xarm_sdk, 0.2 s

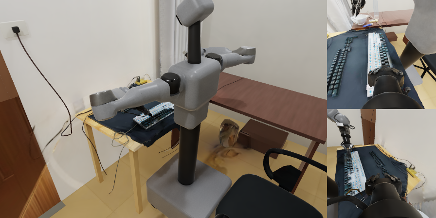R 369 -250 154, 45 62 -64, 87 -47 15, 20. L 240 93 36, -12 -64 -76, -98 19 0, 0. Camera -585 946 831, 55 -65 -53, -76 -65 0
right.set_servo_cartesian([369.5, -250.3, 154.3, 166.6, -48.7, 71.7])
right.set_gripper_position(194)
left.set_servo_cartesian([240.0, 93.0, 35.5, -179.7, -40.4, -101.1])
left.set_gripper_position(0)

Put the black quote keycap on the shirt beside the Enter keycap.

right.set_servo_cartesian([364.4, -173.1, 149.2, 161.6, -43.8, 91.8])
right.set_gripper_position(184)
left.set_servo_cartesian([239.7, 95.9, 30.5, -180.0, -39.8, -100.6])
